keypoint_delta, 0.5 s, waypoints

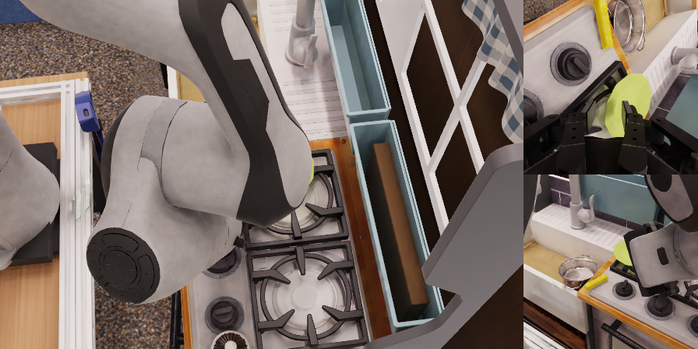R -13 760 389, 31 75 59, 35 -67 66, 32. Camera 803, 0 88 48, 100 0 0

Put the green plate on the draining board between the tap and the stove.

R504499505500504496503498502
